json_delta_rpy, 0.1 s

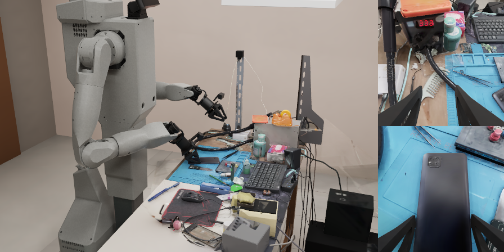R 351 101 18, 57 30 -76, 44 -90 -3, 74. L 418 334 166, 81 -3 -59, -4 -100 0, 44. Camera 975 -1712 894, -33 88 -34, 94 35 0

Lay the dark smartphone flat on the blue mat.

{"right": {"position": {"x": -0.4, "y": 2.1, "z": 1.9}, "grip": 1.00}, "left": {"position": {"x": 0.0, "y": 0.3, "z": 0.0}, "grip": 0.48}}
